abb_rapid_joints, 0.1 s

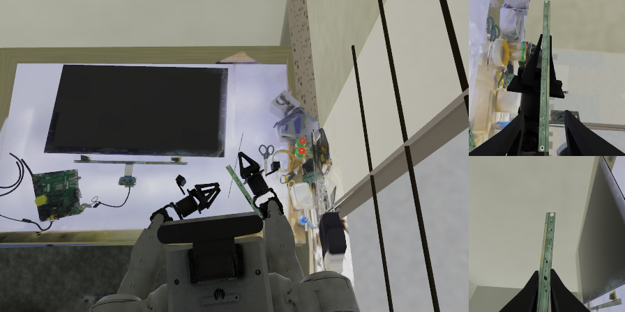R joints 23 0 5 109 -91 -19 10, 494 -91 152, 92 38 12, 9 12 -99, 12. L joints -21 21 -16 -116 106 41 -2, 384 6 159, 46 -89 -2, 7 1 100, 39. Camera 44 -38 1406, 34 -2 -94, -10 -100 -1
T_ROB_R: MoveAbsJ [23.3,0.1,4.8,109.4,-90.9,-18.6,10.1], vmax, fine, tool0;
T_ROB_R: g_MoveTo 11.6;
T_ROB_L: MoveAbsJ [-21.3,21.3,-16.1,-115.6,105.7,40.9,-1.8], vmax, fine, tool0;
T_ROB_L: g_MoveTo 39.3;

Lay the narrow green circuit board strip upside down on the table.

T_ROB_R: MoveAbsJ [23.4,0.1,4.9,109.6,-91.0,-18.4,10.0], vmax, fine, tool0;
T_ROB_R: g_MoveTo 4.6;
T_ROB_L: MoveAbsJ [-20.4,20.7,-17.0,-115.1,105.2,40.3,-2.3], vmax, fine, tool0;
T_ROB_L: g_MoveTo 39.5;
